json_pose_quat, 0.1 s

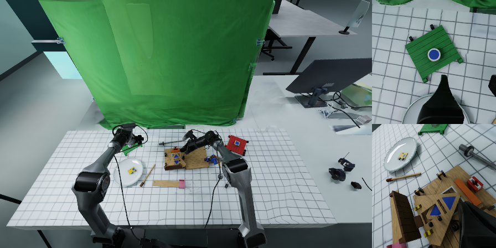R 440 4 76, 2 77 -64, 86 -34 -38, 0. L 463 301 128, 43 14 -89, 17 -98 -7, 63. Camera -58 -43 899, 65 2 -76, 2 -100 -1
{"right": {"position": [0.440, 0.004, 0.076], "rotation": [0.364, -0.790, -0.442, -0.218], "gripper": 0.000}, "left": {"position": [0.463, 0.301, 0.128], "rotation": [0.054, -0.969, -0.077, -0.228], "gripper": 0.063}}

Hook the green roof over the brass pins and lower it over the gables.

{"right": {"position": [0.440, 0.003, 0.076]}, "left": {"position": [0.476, 0.322, 0.104], "rotation": [0.054, -0.961, -0.132, -0.239], "gripper": 0.064}}
